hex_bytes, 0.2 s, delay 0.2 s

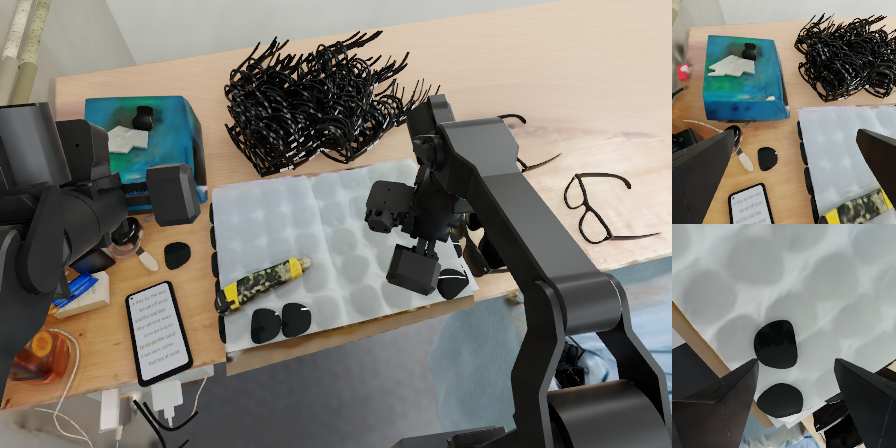R 113 544 308, -8 99 11, 32 -8 94, 53. L -249 395 305, -8 63 78, 99 -2 11, 86. Camera 676, -1 84 54, 100 1 0

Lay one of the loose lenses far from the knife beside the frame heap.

7F37DB85F80E8217F2618800800800800800800000
